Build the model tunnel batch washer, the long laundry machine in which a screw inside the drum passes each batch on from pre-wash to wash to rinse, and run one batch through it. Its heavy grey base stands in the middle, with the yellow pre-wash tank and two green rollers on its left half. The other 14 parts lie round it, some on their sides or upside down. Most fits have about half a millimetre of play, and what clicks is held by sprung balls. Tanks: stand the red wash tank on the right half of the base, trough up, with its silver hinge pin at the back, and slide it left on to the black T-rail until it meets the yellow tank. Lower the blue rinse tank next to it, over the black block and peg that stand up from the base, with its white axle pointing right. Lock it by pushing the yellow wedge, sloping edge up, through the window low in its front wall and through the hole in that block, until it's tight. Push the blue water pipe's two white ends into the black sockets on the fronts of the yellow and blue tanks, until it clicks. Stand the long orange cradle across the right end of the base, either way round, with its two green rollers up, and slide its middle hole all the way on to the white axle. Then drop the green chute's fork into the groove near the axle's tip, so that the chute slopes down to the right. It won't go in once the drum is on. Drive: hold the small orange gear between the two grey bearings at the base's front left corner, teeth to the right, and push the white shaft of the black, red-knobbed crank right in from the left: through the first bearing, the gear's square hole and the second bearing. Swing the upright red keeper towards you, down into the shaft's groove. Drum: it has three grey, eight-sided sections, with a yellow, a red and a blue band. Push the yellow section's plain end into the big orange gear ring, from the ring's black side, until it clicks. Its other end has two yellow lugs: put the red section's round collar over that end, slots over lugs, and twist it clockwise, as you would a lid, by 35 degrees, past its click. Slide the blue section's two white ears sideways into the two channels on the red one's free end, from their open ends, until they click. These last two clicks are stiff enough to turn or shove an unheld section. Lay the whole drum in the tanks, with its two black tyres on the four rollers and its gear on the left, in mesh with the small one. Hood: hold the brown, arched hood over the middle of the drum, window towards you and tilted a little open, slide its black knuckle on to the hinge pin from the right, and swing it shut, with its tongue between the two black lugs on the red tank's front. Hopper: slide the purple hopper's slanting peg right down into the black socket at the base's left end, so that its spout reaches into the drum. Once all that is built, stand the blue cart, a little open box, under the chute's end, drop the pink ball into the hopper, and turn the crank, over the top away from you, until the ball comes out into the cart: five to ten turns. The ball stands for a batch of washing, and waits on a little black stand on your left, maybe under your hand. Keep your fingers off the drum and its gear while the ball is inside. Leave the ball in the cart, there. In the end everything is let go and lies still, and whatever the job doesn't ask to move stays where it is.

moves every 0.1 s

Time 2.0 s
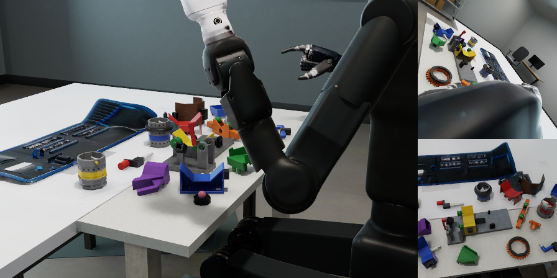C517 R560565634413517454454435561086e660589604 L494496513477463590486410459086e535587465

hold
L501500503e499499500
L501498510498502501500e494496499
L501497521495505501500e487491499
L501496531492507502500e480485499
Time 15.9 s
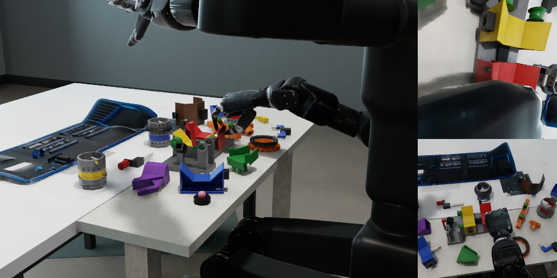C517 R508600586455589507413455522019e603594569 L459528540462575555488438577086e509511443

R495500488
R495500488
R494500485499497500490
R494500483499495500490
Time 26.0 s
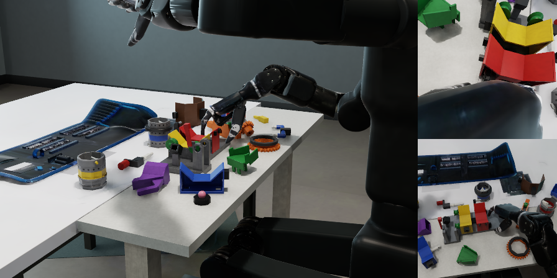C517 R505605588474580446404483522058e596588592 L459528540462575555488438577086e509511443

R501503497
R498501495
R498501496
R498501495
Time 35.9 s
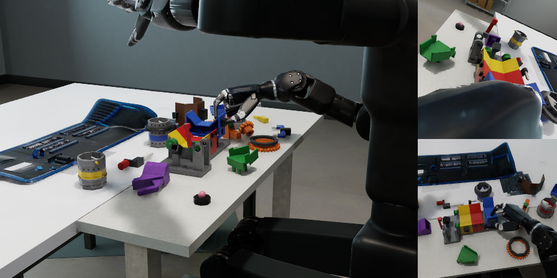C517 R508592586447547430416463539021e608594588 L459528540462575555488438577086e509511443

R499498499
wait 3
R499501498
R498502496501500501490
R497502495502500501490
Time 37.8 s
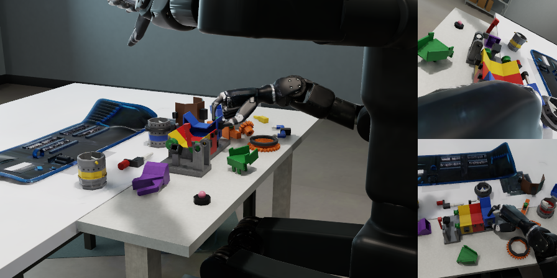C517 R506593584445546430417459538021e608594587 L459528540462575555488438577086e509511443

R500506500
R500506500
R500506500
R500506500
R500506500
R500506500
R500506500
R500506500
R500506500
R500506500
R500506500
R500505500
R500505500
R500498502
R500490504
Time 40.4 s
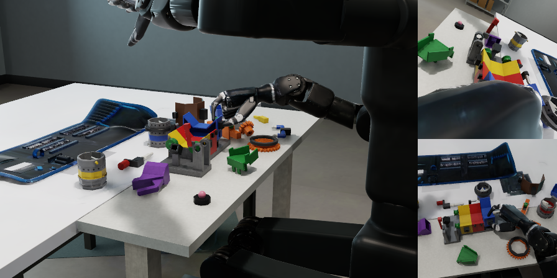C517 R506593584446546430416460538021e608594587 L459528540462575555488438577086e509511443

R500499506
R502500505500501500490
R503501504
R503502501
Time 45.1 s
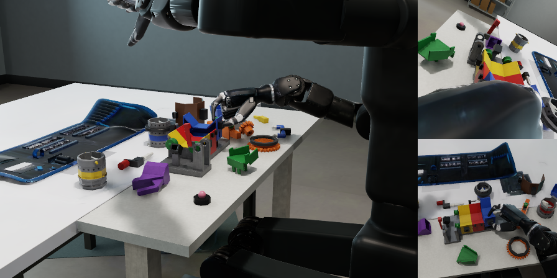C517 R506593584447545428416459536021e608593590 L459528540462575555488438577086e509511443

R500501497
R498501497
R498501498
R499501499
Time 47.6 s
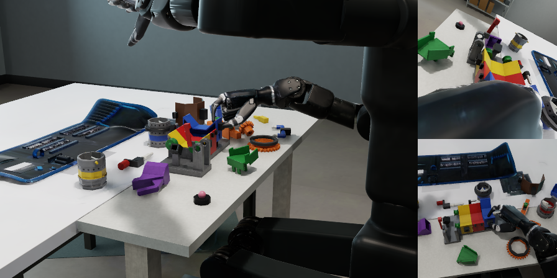C517 R506593584447545428416460537021e608594589 L459528540462575555488438577086e509511443

R500492498
R500495498
R501496497
R501497498
R501497499
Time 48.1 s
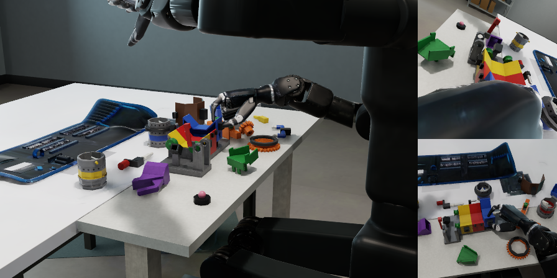C517 R506593584448546428416461536021e608593589 L459528540462575555488438577086e509511443

R501498499
R500498497
R500498496
R499497497
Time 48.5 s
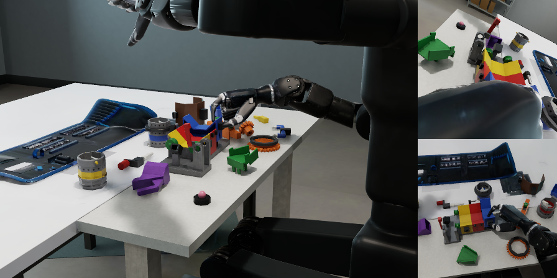C517 R506593584447546428416460536021e608594589 L459528540462575555488438577086e509511443

R497496497
R498496500
R499496503500500502490
R501498502
R503499501
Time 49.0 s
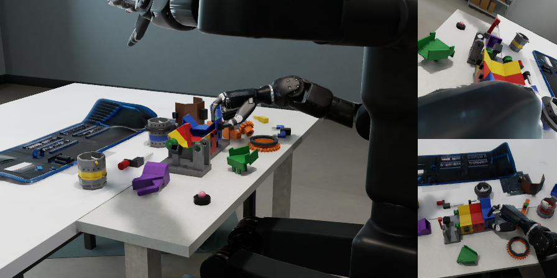C517 R506593584447545428416460536021e608593589 L459528540462575555488438577086e509511443

R502499499
R502499497
R501499496
R501499495500499500490
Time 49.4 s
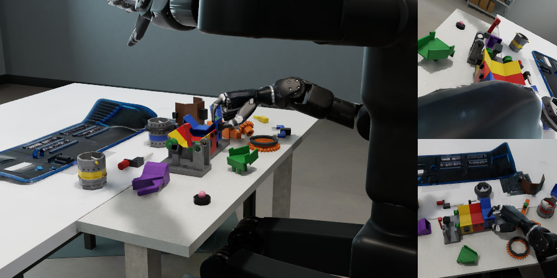C517 R506594584447545429416459536021e608594589 L459528540462575555488438577086e509511443

R499498498
R498497500
R499497501
R499498502
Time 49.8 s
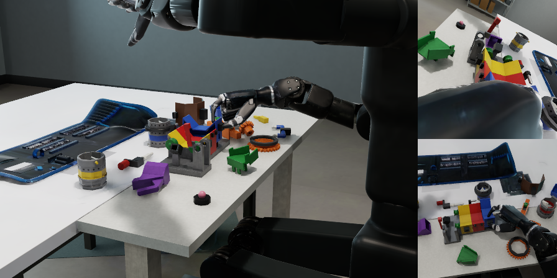C517 R506594584447545428416459536021e608594589 L459528540462575555488438577086e509511443

R501501502
R502502502
R501501502
R501501502
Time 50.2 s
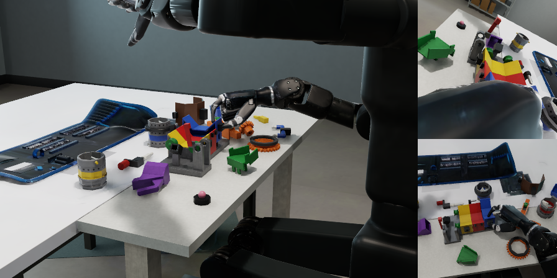C517 R506594584447545428416459536021e608594589 L459528540462575555488438577086e509511443

R501501502
R501501502
R501501502
hold
R501500502
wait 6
R501504501
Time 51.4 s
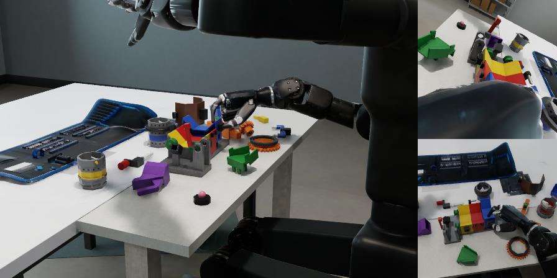C517 R506594584448545428416459535021e608594590 L459528540462575555488438577086e509511443

R501507500
R501509500500499500490
R500511500
R500512500
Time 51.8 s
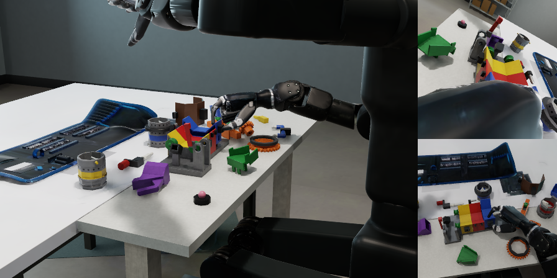C517 R506596585448544427416458534021e609594590 L459528540462575555488438577086e509511443

R501513499500499498490
R501508499
R501506499
R501506499
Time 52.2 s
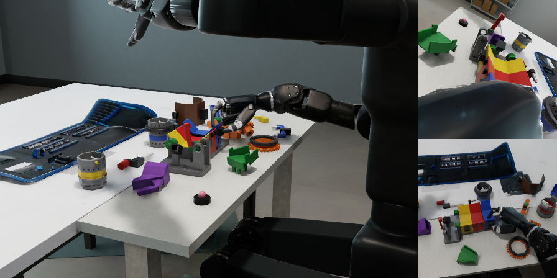C517 R506597585448544427416457534021e609594590 L459528540462575555488438577086e509511443

R501506499
R501505499
R501504499
R500503500
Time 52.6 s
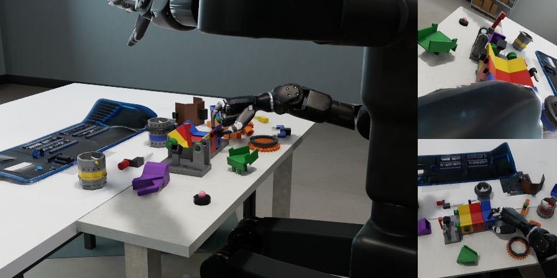C517 R506598584449545427416458534021e609594590 L459528540462575555488438577086e509511443

R500503500
R501502500
R501502500
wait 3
R501503500
R501504500
R501504500501500499533
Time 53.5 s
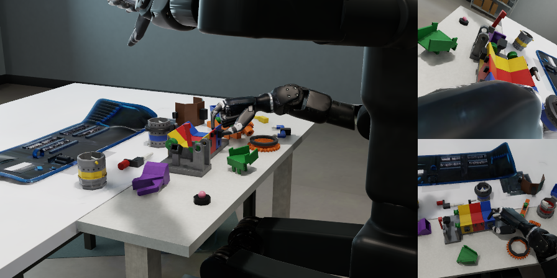C517 R506599584449545427415458533022e609594590 L459528540462575555488438577086e509511443

R501502499501500499533
R501502500500500500521
R499495496498500502505
R496490495499499503500
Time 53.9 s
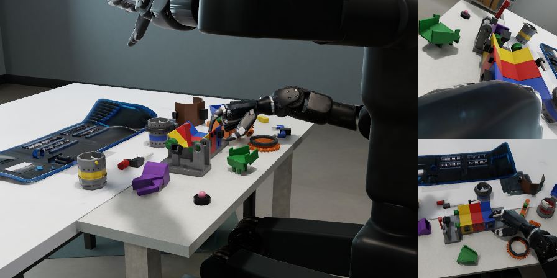C517 R507602586450548428414461534043e610594590 L459528540462575555488438577086e509511443

R496490495499499503500
R497491496499499503500
R498494497
R499496497
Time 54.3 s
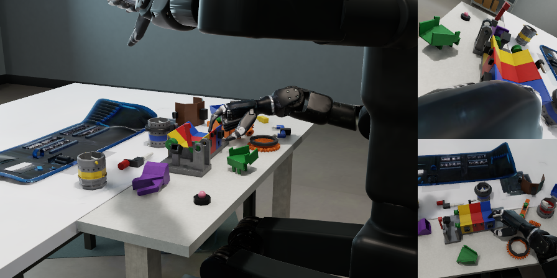C517 R507602585450547427414461534043e610594590 L459528540462575555488438577086e509511443

R499497498
R499498499
hold
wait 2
R509491514
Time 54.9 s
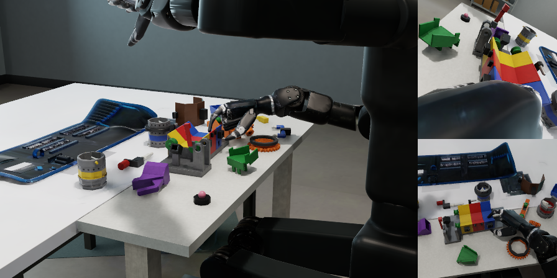C517 R507600585450546427415460534043e611594591 L459528540462575555488438577086e509511443

R519481529499501500500
R529479548511502501500
R534481557522502503500
R535488558533498501482
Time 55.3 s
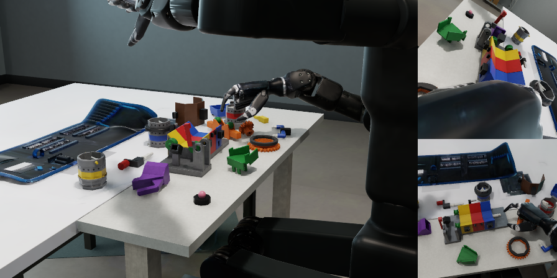C517 R515591597447551432417453529043e616593599 L459528540462575555488438577086e509511443

R533493557541496498482
R531495555543494496492
R530495554542493496500
R530498556541492493500
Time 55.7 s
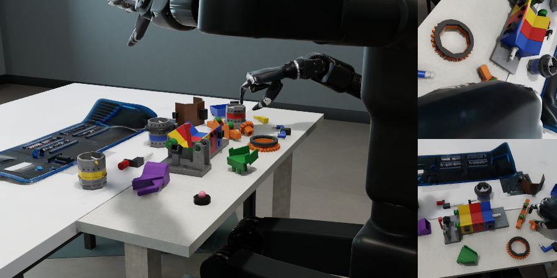C517 R529590619456585471413451489030e628583620 L459528540462575555488438577086e509511443

R531501557541491491500e531452557
R532504561540491488500e530445556
R534507568541492486500
R529514567534495486500
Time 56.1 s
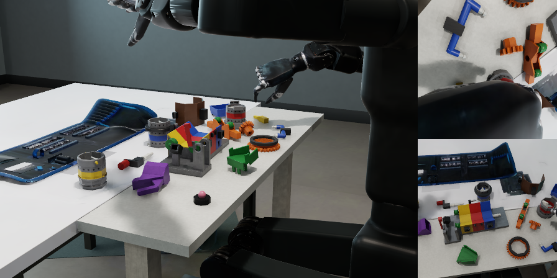C517 R540594640471594515412480457030e637567637 L459528540462575555488438577086e509511443

R524523560526497485500e509462525
R512530541514500489500e500476516
R501529529506503495500
R496516515502503499500
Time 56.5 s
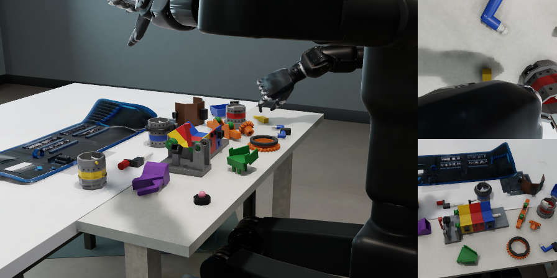C517 R544605654483594531411499454030e638560642 L459528540462575555488438577086e509511443

R498507503e496499501
R498500501e499496502
R499498503
R500498504
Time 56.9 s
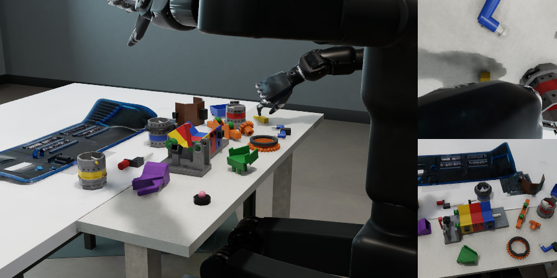C517 R544607654483594531411499454030e637560642 L459528540462575555488438577086e509511443

R500498504
R500499502
R500499502
hold
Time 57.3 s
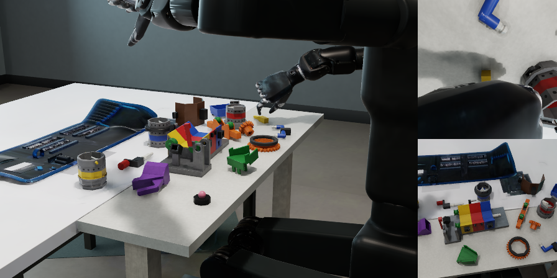C517 R544606654483593531411499455030e637560642 L459528540462575555488438577086e509511443

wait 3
R500505502
R500509503
R500511504
R499510502e496490506
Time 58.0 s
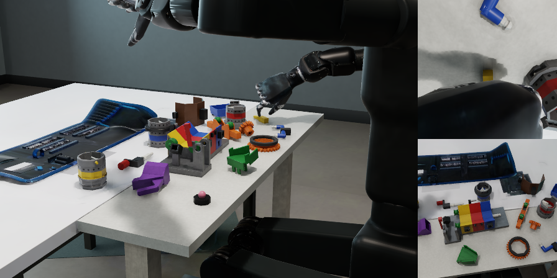C517 R543609656483593531411498455030e636560642 L459528540462575555488438577086e509511443

R499508501e496486508
R500504505
R499502507
R499506503
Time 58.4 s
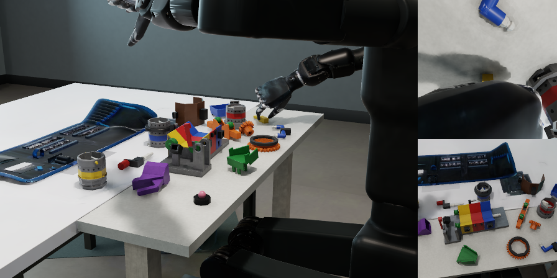C517 R543611657483593531411499455030e635557644 L459528540462575555488438577086e509511443

R499506501e495493504
R499504500e496493504
hold
R499498503500500500472
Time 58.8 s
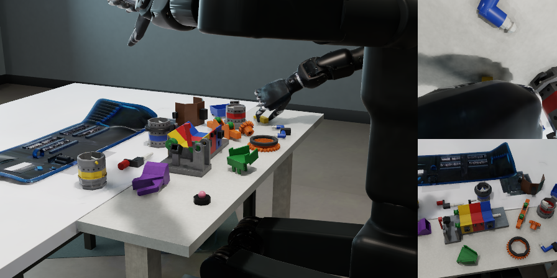C517 R543612657483593531411499455022e634556645 L459528540462575555488438577086e509511443

R500499501500500500472
R500500500500500500489
R500501500500500500489
R500501500500500500489
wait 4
R501484500
R501467500
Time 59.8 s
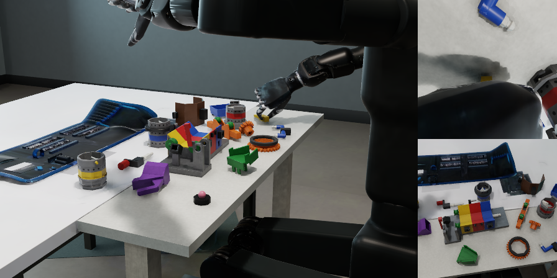C517 R543610657483594531411499455015e635554645 L459528540462575555488438577086e509511443

R499451491503494504490
R498444481506488507490
R499456464505484506490e509471511
R499469455505483503490e502476509
